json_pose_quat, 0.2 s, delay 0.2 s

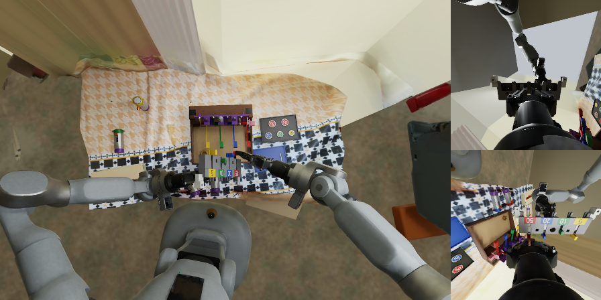R 448 -68 265, 22 88 -42, -11 45 89, 7. L 373 -21 320, 32 -83 46, 9 -46 -88, 13. Camera 364 -40 1082, 10 2 -99, 18 -98 0
{"right": {"position": [0.448, -0.068, 0.265], "rotation": [0.126, 0.011, 0.842, 0.524], "gripper": 0.007}, "left": {"position": [0.373, -0.021, 0.320], "rotation": [0.121, -0.116, 0.505, -0.847], "gripper": 0.013}}

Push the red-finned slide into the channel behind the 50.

{"right": {"position": [0.440, -0.068, 0.264], "rotation": [0.118, 0.010, 0.843, 0.525], "gripper": 0.000}, "left": {"position": [0.375, -0.020, 0.319], "rotation": [0.126, -0.118, 0.505, -0.846], "gripper": 0.000}}
